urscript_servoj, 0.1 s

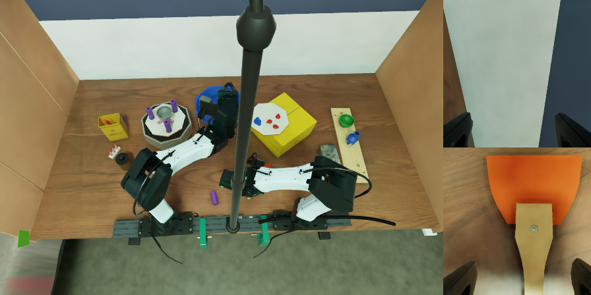R joints 69 84 39 -43 32 91, 166 -85 49, 48 -15 -86, -38 -92 -5, 67. L joints -45 89 60 20 -37 -97, 409 2 289, 98 -11 -16, 16 -2 99, 61. Camera -189 46 992, 47 -1 -88, -4 -100 0
servoj([1.2054, 1.4708, 0.6876, -0.7509, 0.5587, 1.5809]) # right
rq_move(84) # right
servoj([-0.7899, 1.5567, 1.0394, 0.3410, -0.6537, -1.6951]) # left
rq_move(97) # left

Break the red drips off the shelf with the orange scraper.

servoj([1.1469, 1.5048, 0.6291, -0.6715, 0.5525, 1.5008]) # right
rq_move(85) # right
rq_move(95) # left
